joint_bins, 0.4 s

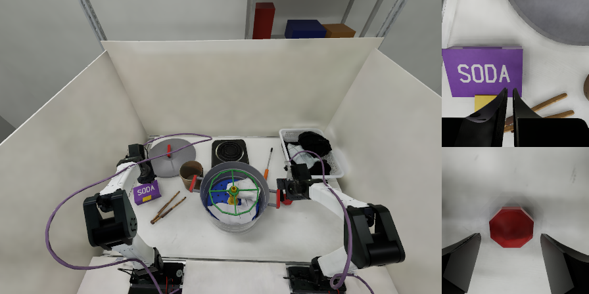R joints 8 91 50 -22 1 2, 322 -263 45, 44 5 -90, 10 -100 -1, 75. L joints 15 98 72 -36 -4 -8, 367 415 105, 41 19 -89, 42 -91 0, 5. Camera -75 35 873, 65 4 -76, 3 -100 -2

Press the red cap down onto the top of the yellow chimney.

128 132 123 137 128 128 226 128 128 128 128 128 128 16
